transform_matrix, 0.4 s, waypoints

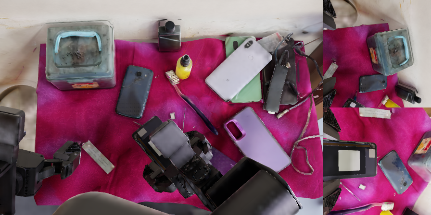R 268 6 43, 37 35 -86, 70 -71 1, 70. L 269 230 158, 57 -9 -82, -15 -99 0, 82. Camera 157 7 912, 23 2 -97, 7 -100 0
right matrix: 0.610 0.702 0.367 0.268 0.606 -0.712 0.355 0.006 0.510 0.006 -0.860 0.043; gripper: 0.070
left matrix: 0.809 -0.146 0.569 0.269 -0.118 -0.989 -0.086 0.230 0.576 0.002 -0.818 0.158; gripper: 0.082

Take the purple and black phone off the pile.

right matrix: 0.609 0.707 0.361 0.234 0.607 -0.708 0.362 0.041 0.511 -0.001 -0.860 0.017; gripper: 0.057
